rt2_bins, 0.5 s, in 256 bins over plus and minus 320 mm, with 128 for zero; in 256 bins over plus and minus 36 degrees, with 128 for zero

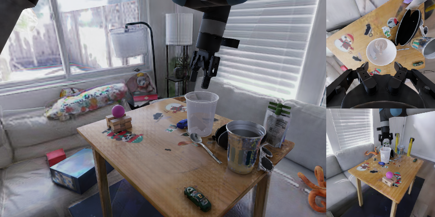R 692 -50 189, -20 10 -97, -46 -89 0, 81. Camera 126 -455 388, 65 66 -39, 71 -71 -2

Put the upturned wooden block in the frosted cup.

0 128 128 128 128 128 128 1
